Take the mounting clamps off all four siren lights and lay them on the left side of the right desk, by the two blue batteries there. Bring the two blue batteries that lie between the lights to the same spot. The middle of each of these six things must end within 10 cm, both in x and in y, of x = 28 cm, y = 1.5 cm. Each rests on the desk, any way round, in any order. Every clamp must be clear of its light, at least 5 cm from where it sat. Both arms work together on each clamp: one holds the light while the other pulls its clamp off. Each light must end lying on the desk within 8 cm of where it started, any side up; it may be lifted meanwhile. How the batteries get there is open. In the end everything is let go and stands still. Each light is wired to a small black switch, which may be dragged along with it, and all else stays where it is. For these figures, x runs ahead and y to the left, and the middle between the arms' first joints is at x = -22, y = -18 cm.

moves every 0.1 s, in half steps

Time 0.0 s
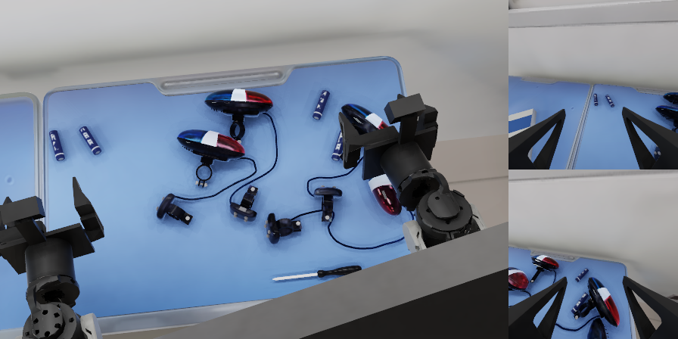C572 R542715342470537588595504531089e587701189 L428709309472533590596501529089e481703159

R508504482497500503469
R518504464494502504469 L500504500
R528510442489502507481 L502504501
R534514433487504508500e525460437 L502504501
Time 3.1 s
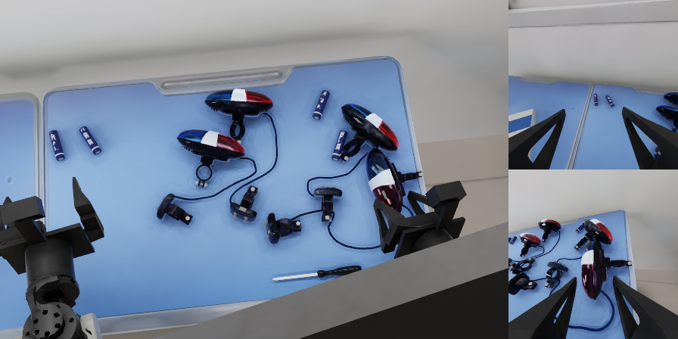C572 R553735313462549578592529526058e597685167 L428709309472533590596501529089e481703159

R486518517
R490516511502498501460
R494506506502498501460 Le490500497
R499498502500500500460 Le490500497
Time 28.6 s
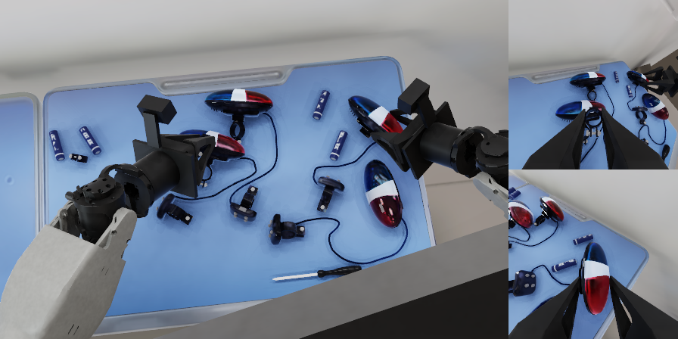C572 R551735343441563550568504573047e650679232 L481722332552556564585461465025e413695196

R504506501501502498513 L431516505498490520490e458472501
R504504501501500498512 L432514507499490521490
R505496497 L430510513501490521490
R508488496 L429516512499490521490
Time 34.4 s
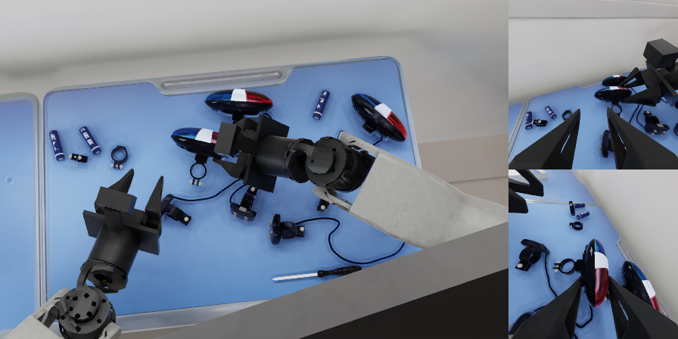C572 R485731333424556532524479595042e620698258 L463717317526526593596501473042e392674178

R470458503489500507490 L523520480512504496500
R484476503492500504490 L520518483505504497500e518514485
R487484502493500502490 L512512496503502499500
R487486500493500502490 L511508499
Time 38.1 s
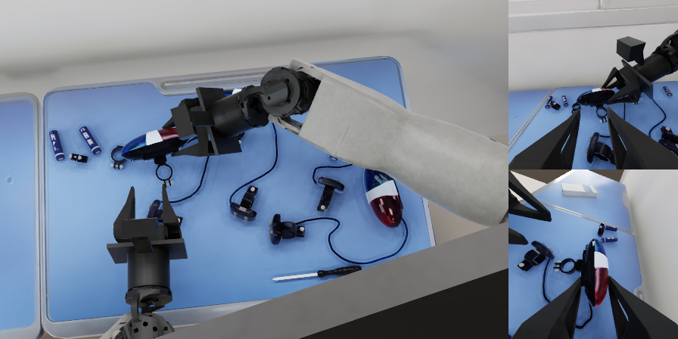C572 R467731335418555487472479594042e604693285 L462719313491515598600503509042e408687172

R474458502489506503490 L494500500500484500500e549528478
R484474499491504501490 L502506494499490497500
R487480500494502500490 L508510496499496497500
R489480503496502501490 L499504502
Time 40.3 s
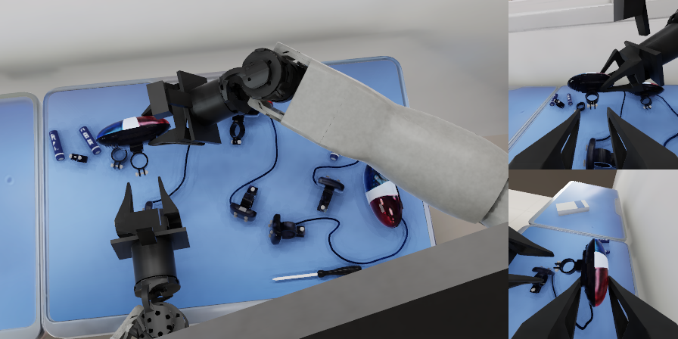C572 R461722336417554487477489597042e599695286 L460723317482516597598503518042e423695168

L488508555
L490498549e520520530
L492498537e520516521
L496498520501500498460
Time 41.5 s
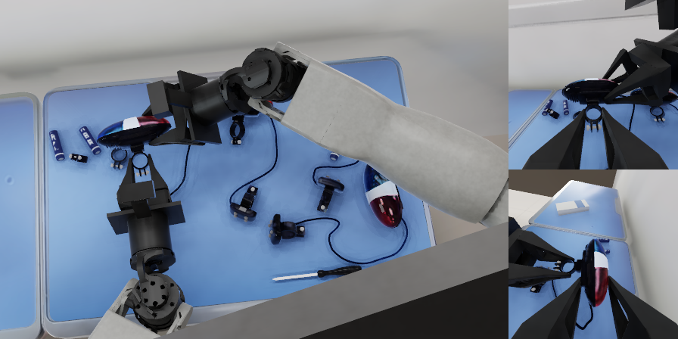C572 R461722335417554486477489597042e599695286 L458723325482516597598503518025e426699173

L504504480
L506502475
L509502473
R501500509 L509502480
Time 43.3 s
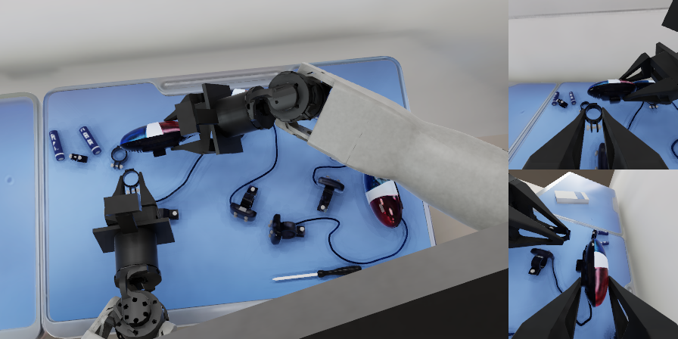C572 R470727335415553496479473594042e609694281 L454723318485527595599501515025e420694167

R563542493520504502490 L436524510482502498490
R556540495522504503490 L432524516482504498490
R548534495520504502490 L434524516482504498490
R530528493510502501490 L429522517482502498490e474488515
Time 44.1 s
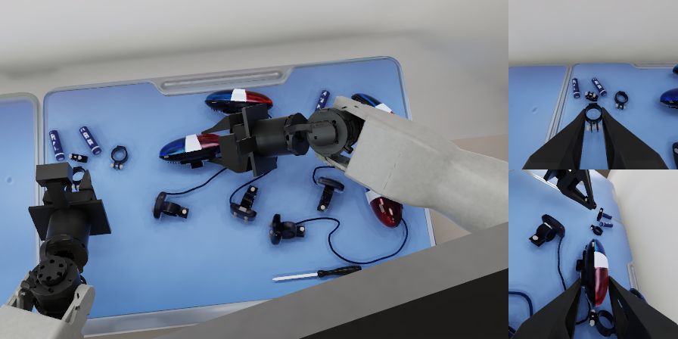C572 R482736335414551507483458589046e620692274 L432736322493552585600498510025e410689172

R505492497500500500512 L456536511485502499490
R511484493 L473524510493500502490
R524470491491506501500 L494512506498500499514
R539462496485512499500 L503502503501502498514
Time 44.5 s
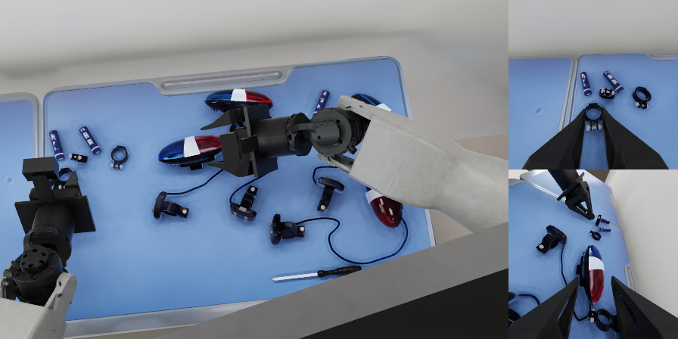C572 R483731333414550507485461591053e622691273 L427740324493557582600499509030e408688175

R554468514482514498506 L503490499500500500513
R560476528479514499506e532486485 L497484495
R547488530485512499500e521492488 L497486495
R547492530485512499500 L499474491
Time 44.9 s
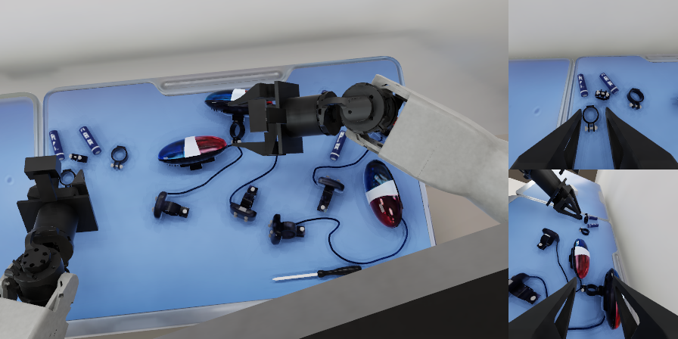C572 R493725339414550509494472596057e628688271 L428738323493557582600499509038e408688174

R546494526481510500500 L495470484
R550490535484512499500 L497468482
R545492536488512498500 L498478487
R535494528490510499500 L499488491
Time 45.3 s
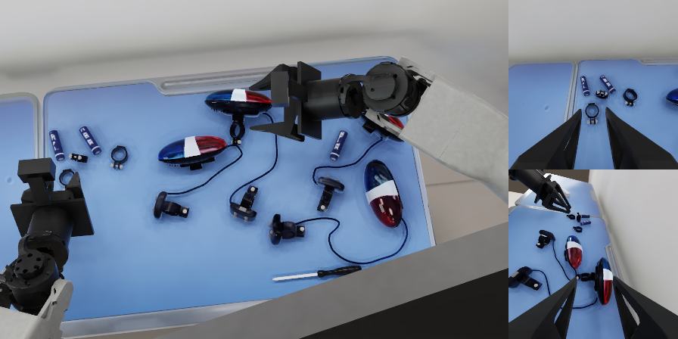C572 R500722345414551510501481598057e631686271 L428733321493557582600499509038e406686172

R528500518490506499500 L498492493
R523504512490504499500 L496492494
R519504513492504499500 L497492495
R518500514494506498500 L497494497
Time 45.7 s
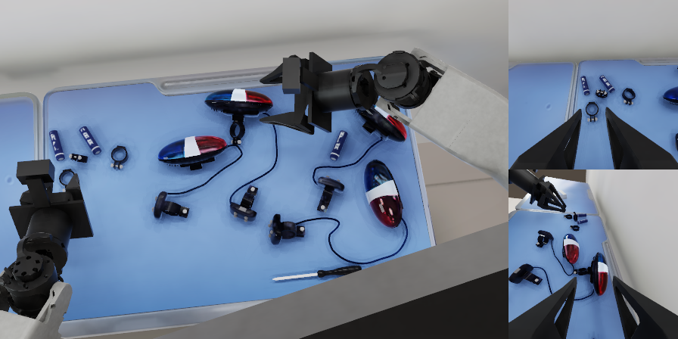C572 R504721348415551510503487599057e632685272 L428732320493557582600499509038e406685171

R515500511496504499500 L496494499
R511506510496504499500 L496496499
R507512511494504500500 L496496499
R505514510494504500500 L496498499
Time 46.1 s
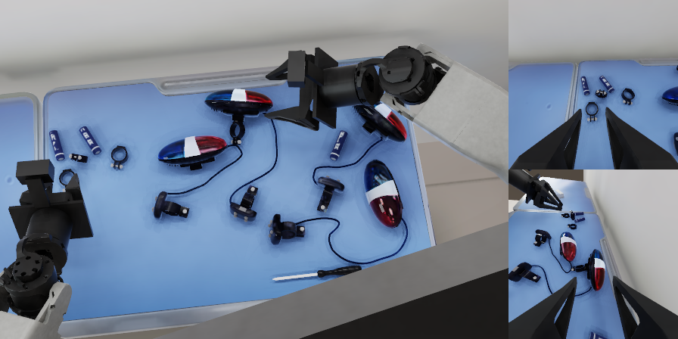C572 R506722349415552510506490599057e633685272 L428731320493557582600499509038e406685171

R506508508 L496498499
L496498501
hold
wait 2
R491518503
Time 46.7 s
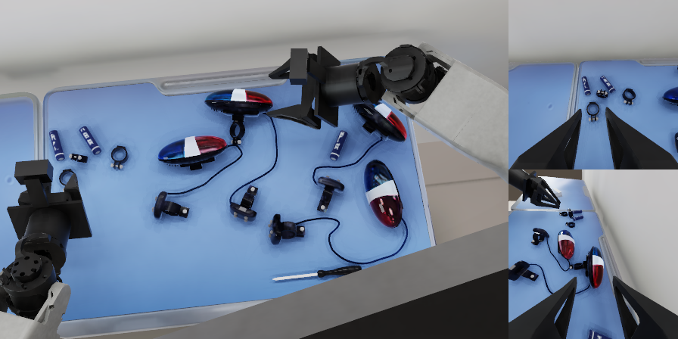C572 R506723350415552511507491599057e632686272 L428731320493557582600499509038e406685171

R481534506497500501500
R470552509
R462562507497500503500
R467550506 L518496502504502493500
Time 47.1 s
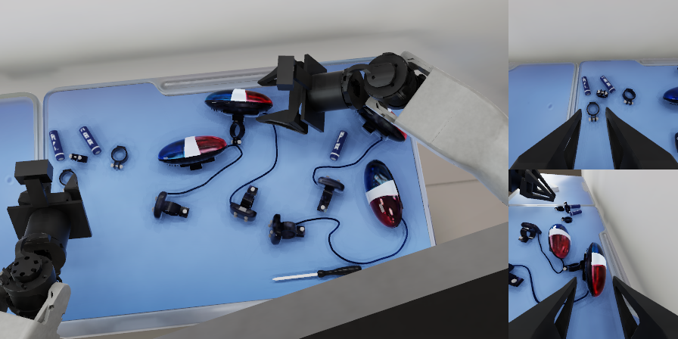C572 R501734352415552510507493600057e626689272 L428731320493557582600499509038e406685170

R473536504 L537492504508504488500
R486516504500498500460 L561488505513506481505
R494502504502500501460 L577486504514508475505
R501498504502500501460 L573488503512506477500
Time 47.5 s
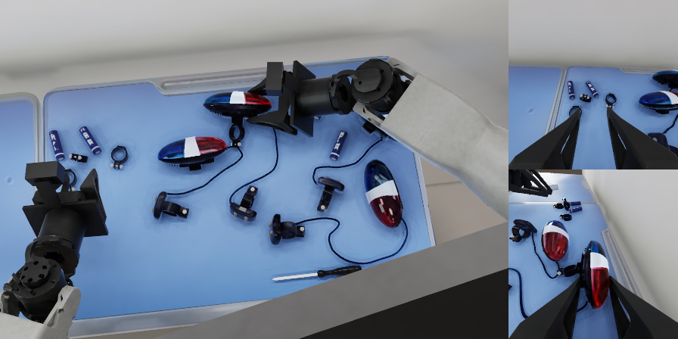C572 R498737351415551509506494600044e622692272 L437728321503550586599487505042e408687170

R501500503502500501460 L571490502509506478500
R501498504502500501460 L574486505512508477500
R499498502502500501460 L570486506514508477500e540524494
R499488502 L570488504514506477500e547526492
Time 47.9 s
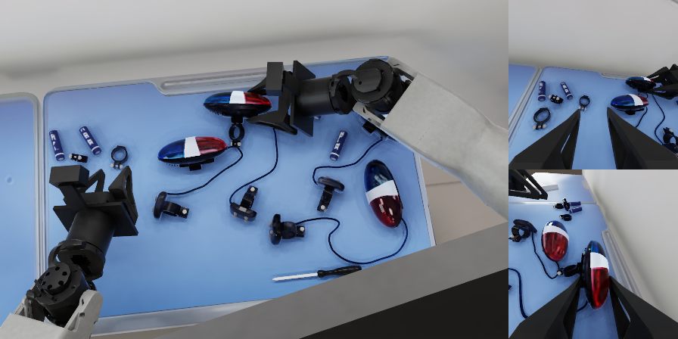C572 R498737351415551509506494600044e622691272 L450726321514542589596472498042e414690169

R501480503 L577490504513506475500
R501476503 L568488505511506478500
R501464503496500505490 L568486505511506478500
R500454500491500508490 L570484506512506477500
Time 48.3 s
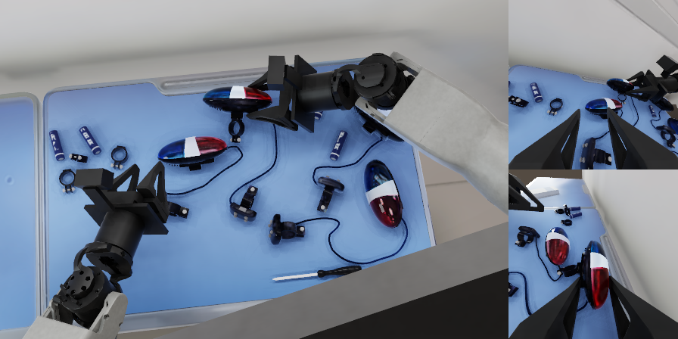C572 R498732352414550508507495600044e623691273 L463722323524532592591459491042e421694168

R500454500491502508490 L566488505511506478500
R490460491491502510490 L561492505511504480500
R483468482488500511490 L551492506510504482500e544522502
R479474474489500509490 L546494507508504484500
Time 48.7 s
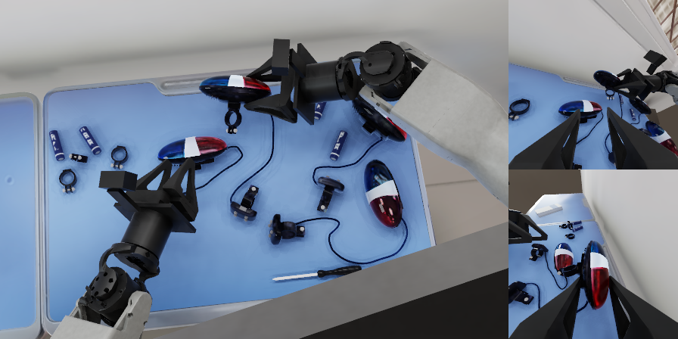C572 R497724351411545506508502600044e624691272 L475720323531522592584448484042e427698169

R480478477491500508490 L541494505507502485500
R484480484493500508490 L528494505506502489500
R487492487494500506490 L521498507504502493500
R487500487494500504490 L514500509
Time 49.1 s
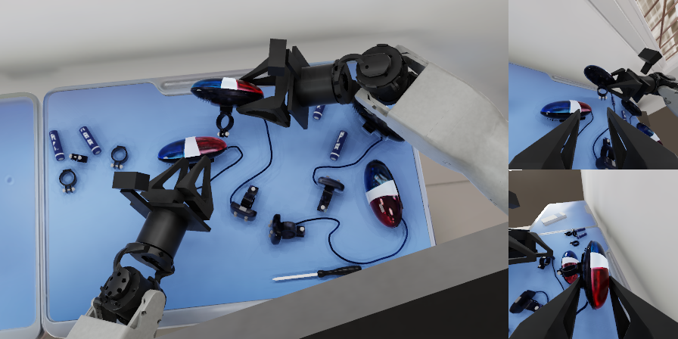C572 R494721348409541505508506599044e623692271 L479720324533518593580443482042e432700169

R486504485495500503490 L511500510503500497500
R486506485495500503490 L513496511
R486506485494500504490e486514485 L511496512504502495500
R486504485496500505490e484514484 L511496512
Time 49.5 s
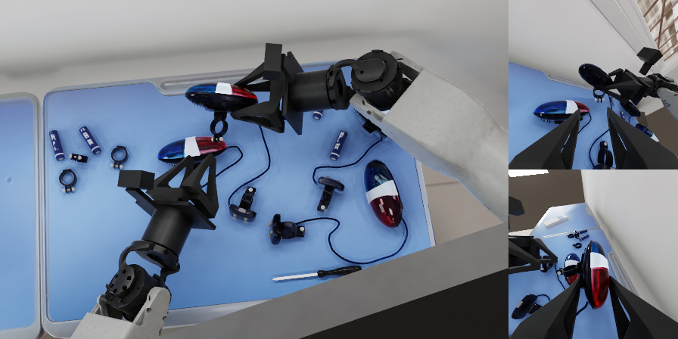C572 R492721346408539504508509599044e621693270 L481721325534516592579442481042e433701170

R488506486 L508496509
R494504492 L506496506
L503496503
L503496503
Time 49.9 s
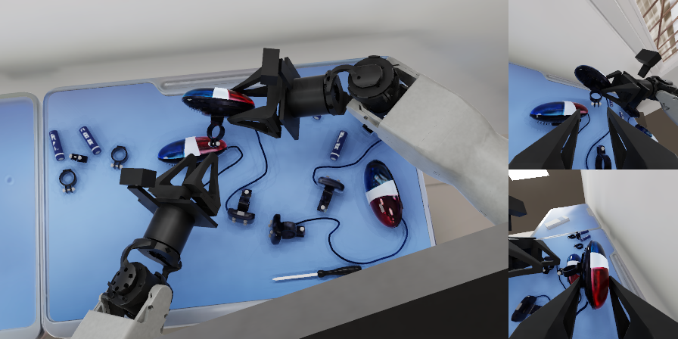C572 R491722345408538504508510599044e620695268 L482720326535516592579441480042e434701171

L503496503
L501496503
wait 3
L508500513502498501500
L517500526
L522502543501496503500
L521502553501494503500
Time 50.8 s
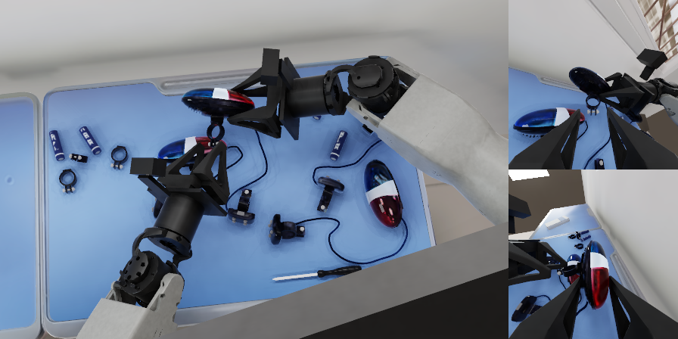C572 R491722345408538504508510599044e620695268 L485721331533515593580442481042e437704176

L515502545
L512502533
L503502516500500500460
L498504506497500501460
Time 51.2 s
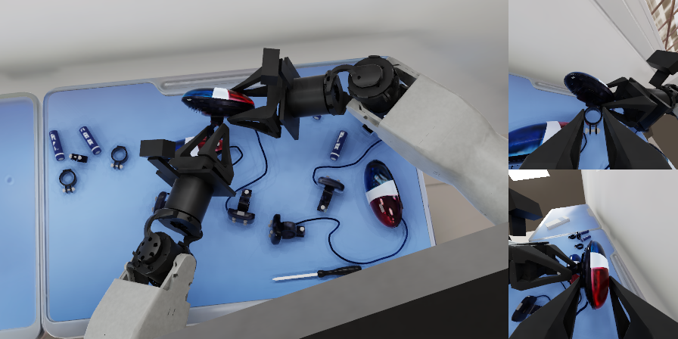C572 R491722345408538503508510599044e620695268 L487721337531515594580442483027e441706181

L503500499500502500472
L501502498500502500476
L501502498500500500476
L501500498500502500476
L500500494
L499504489
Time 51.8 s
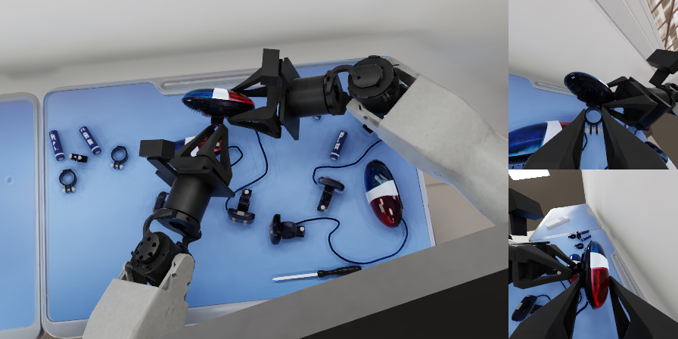C572 R491722345408538503507510599044e620695268 L487721337531515594580443482025e440706181

L499504483
L496504480
L498502474
R503500505 L499500472
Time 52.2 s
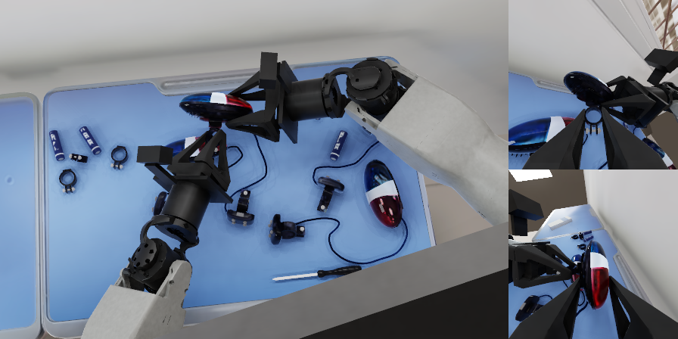C572 R491722343407537502506510599044e620695268 L486721334532515594580443482025e439705179

R503500509 L501500479
R503500505 L499488483
R497500495 L497476484
R497500495 L498480487e505498485
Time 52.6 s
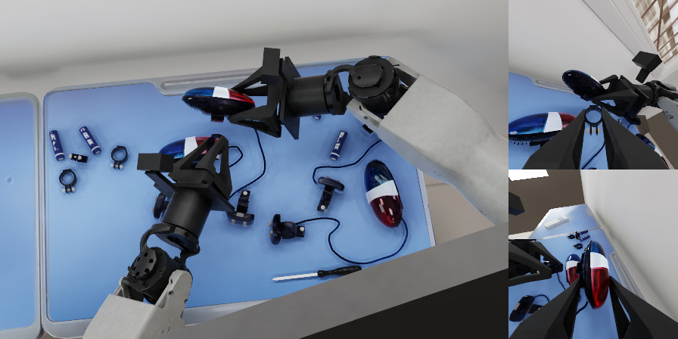C572 R491722345408538504509510599044e620695268 L487717331533514594580443481025e438704176

R497498495 L498496493e508500490
L499504497
L501504498
L500504500
L500504500
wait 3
R505508504505500497490 L489502490496500505490
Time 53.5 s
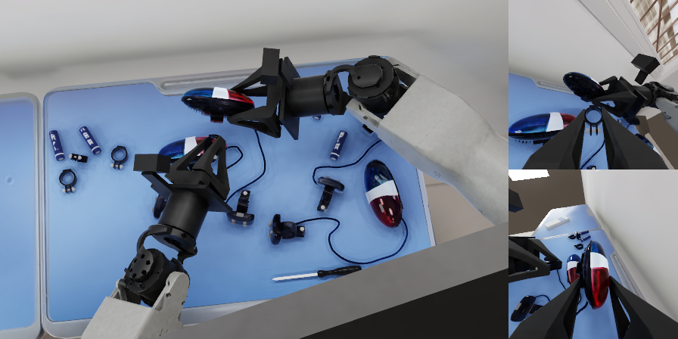C572 R491722345408538504508509599044e620695268 L486717330532515594580443482025e438704174

R510516509510500495490 L477500480492500510490
R516526516517502493490 L454508472488502517490
R522530522522504490490 L433512474487504521490
R524530523520504490490 L429516479489502522490
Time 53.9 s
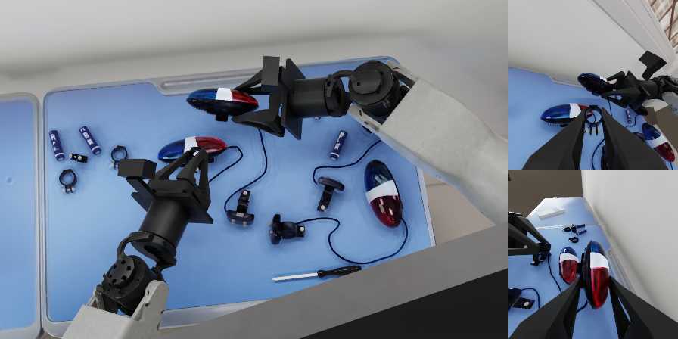C572 R493726347410542509509497600044e621694268 L478720326531526592586450485025e431700172

R523532520518502491490 L433520480489502522490
R521534519520502492490 L435520479487504521490
R521532519520502490490 L437518479487504521490
R518528516520502492490 L431518480487504521490e456472488
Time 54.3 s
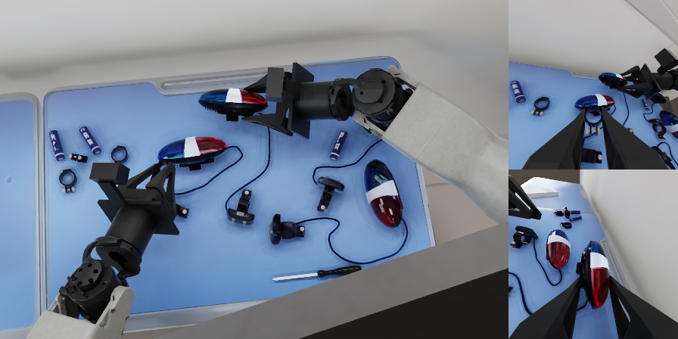C572 R497733351413546515509484598044e623693268 L465724322529538588591461487025e421695170

R516528516517502493490 L425518480486504523490e458472488
R511524512515502494490 L433520478487504521490
R508520507509500497490 L438518478487504521490
R505514504 L433520478487504521490
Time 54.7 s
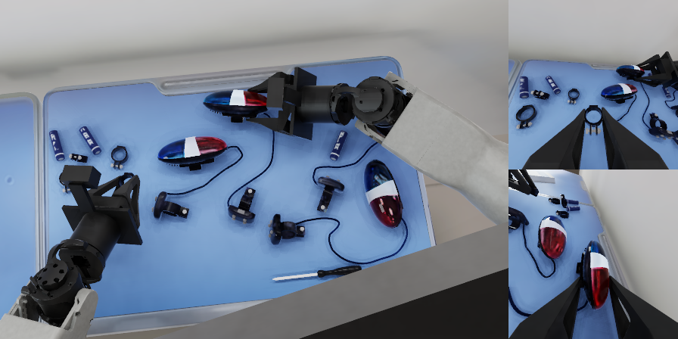C572 R498736352414547519508475597044e624692268 L453728318524550583596473488025e414690168

R505510504 L433518480487504521490
R503506503503502499514 L428518483487504521490
R501504503503502499513 L428518481486504523490
R501504503500502500512 L430518481487504521490
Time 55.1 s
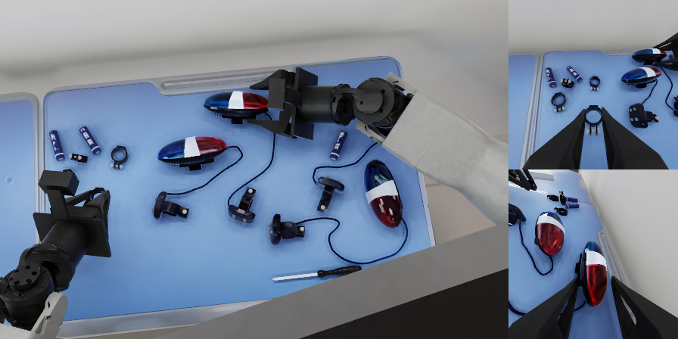C572 R499737352414548520508474596054e624692268 L441733314519561577598485487025e405683167

R507494498 L430524483486504523490
R513484494 L432532484486504525490e473478506
R510484495 L452520493490502518490e485490506
R525478494503506499500 L480518498495500509490
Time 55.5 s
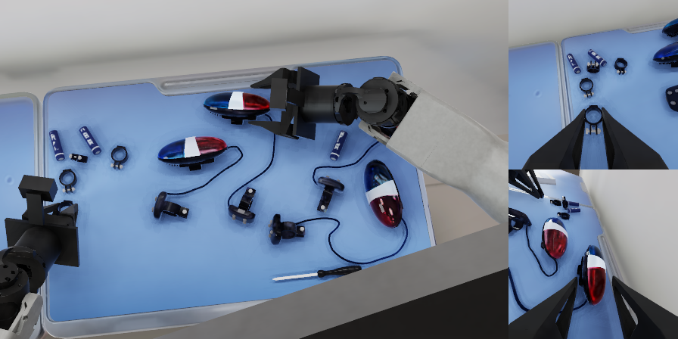C572 R500734351414547521509473596055e626691267 L428739310511570571599498487025e401679168

R538466487503510497500 L497520503
R560466478503512497500 L501514504499502502514
R572478479503514497500 L498504506500500500514
R565494481501512496500 L498500506500500500513
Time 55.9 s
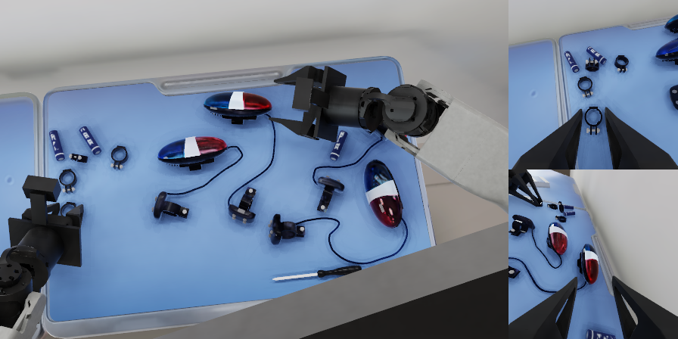C572 R510726349417547529516470594055e636686262 L429740311511570571599499486036e401680168

R566500478500510494500 L496490499
R568490478501512496500 L496478494
R564486479503510497500e548470455 L499478491
R570494479503510497500e548466455 L512468496502502501500
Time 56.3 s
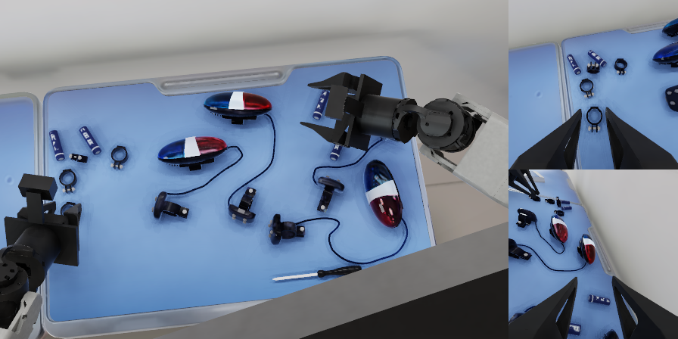C572 R522723347420547537523467592055e646680255 L429737310510570571599499486038e400679168

R571494475501512496500 L526464498500504500500
R564498472501510496500 L529464501
R565494475501510496500 L542468514500504500492
R568488478503512497500 L555472524502504501492
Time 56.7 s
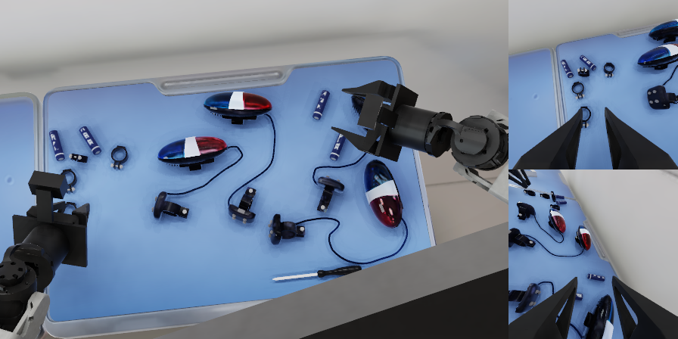C572 R534720344424547544530465589055e654672248 L435733310512571569599499484032e401680168

R566490478501510496500 L561470533503506499500
R562496472501508496500 L568468535503506499500
R542500480501506498500 L536476526
R542498480501506498500 L541476528e499510535
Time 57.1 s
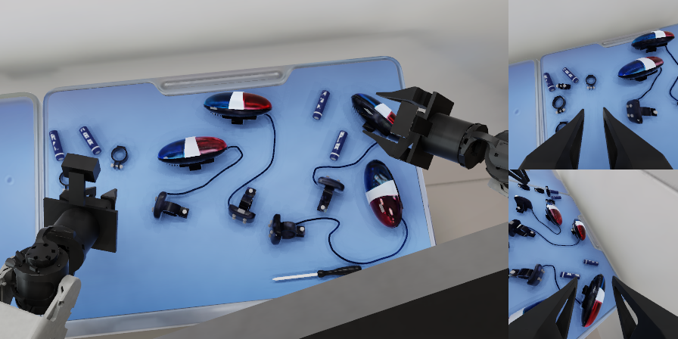C572 R544718341427548549534463586055e662663244 L445730315513571569598499482029e404685174

R530498487 L530486516e487498527
R539496485501508498500 L533480521503506499500
R552492481501510498500e524460464 L534472530506504502500
R568488478503512499500 L558474536504504501500
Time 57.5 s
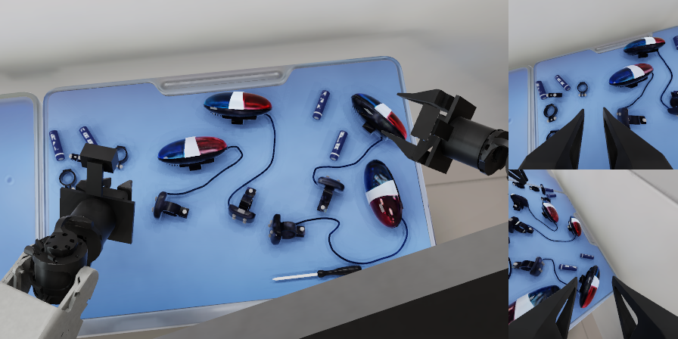C572 R552715340430547554539461584055e666657239 L452727318514571569598500480029e404687179

R566494471501510498500 L567478533
R576492468501512496500e521456429 L573476534501506496500e514522555
R582488468501514496500e512470405 L567478534e505514561
R581486470503514497500e499488388 L555476537504504501500
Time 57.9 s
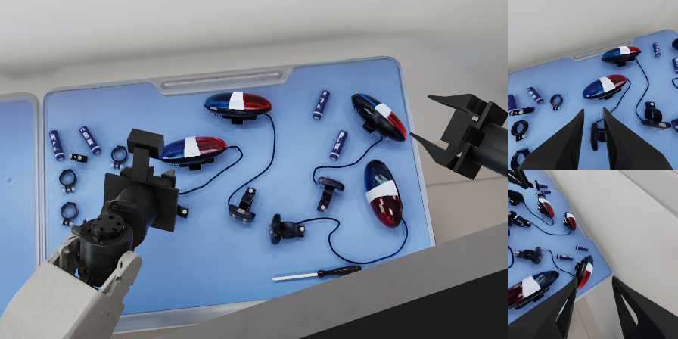C572 R562712337434547559542459581055e668651230 L467725322518571568597498476029e409692188

R574492467501514498500e485504384 L550474540505504504500
R565498469500512500500e477516389 L566480536
R546502475498510499500 L568486531501504498500e514514559
R523504487498506499500 L567488533501504498500e509508564
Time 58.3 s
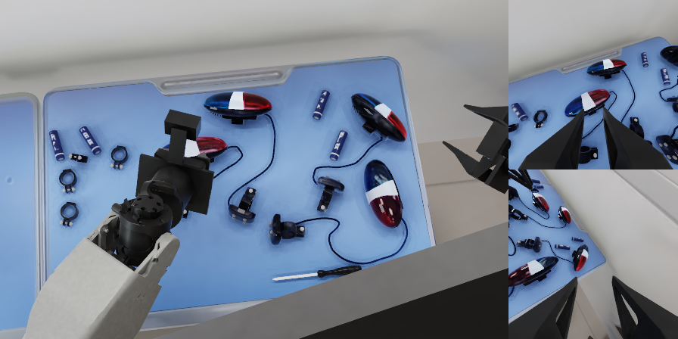C572 R572711333438547563548459577055e665654213 L481724327520571567596498473029e415696197

R506502496e468540456 L561484539502506501500
R503498503e458554455 L542482545505502504500
R504498506e453558451 L565486538
R503498503 L574494531501506498500e519504565
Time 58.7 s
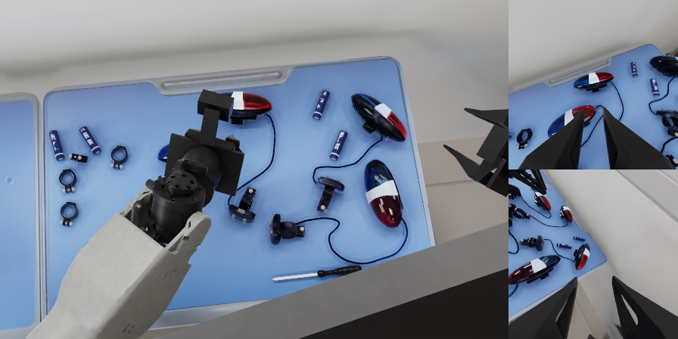C572 R572711332438547563547458578055e660660207 L491722333521571567596499472029e419699208

R503498503 L566494530e507496568
Re465538472 L562490537503506499500
Re452552461 L548484552508500502500
L559492538
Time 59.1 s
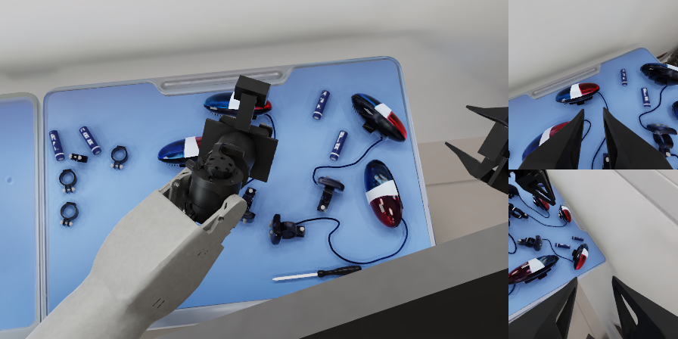C572 R572710333439547564548458577055e656664204 L502723339522571567595500469029e423699218

L575498529501506498500e521496566
Re465534478 L575502529501506498500e514488572
Re455544471 L559498538
L537490548506500502500
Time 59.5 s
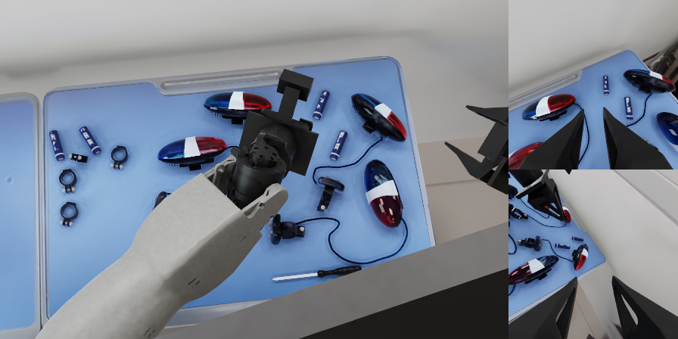C572 R572710333439546564548458577055e651669201 L515725343524571566594499466029e428699229

L546494532e519490552
Re466530482 L546502521e509488549
Re457536477 L531500521502502501500
L517494526
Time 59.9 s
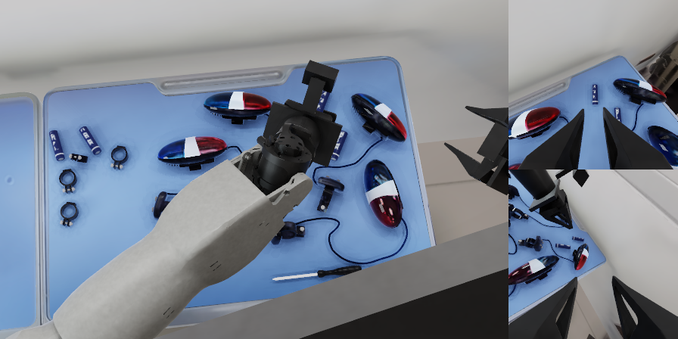C572 R572710333438547564548458577055e647673198 L524726346526571565593498464029e431698236

L513494517
Re468524488 L513500513500502500500e493486527
Re459532483 L510504509e486482529
L503502516
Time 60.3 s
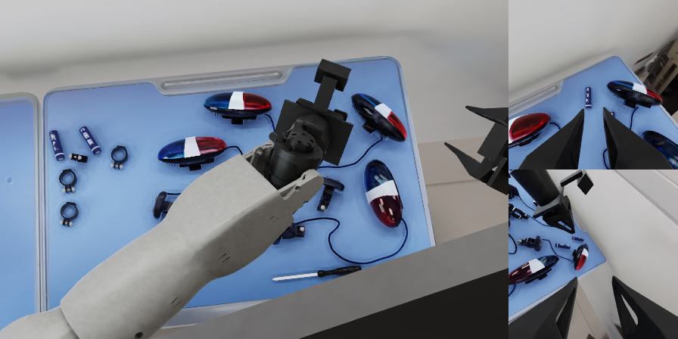C572 R572710333439547564548458577055e643676196 L527728347528572564593498462029e432697240

L499498521
L506504515
Re465526486 L508502509e493486521
Re465526486 L506498506e489486520
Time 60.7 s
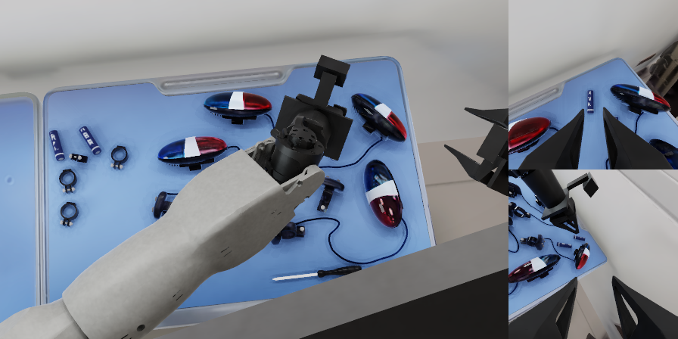C572 R572711333438547563547458578055e641678196 L529729348527572564593498463029e432696242

R501498504 L498494508
L491490514
L493494508
L494496504
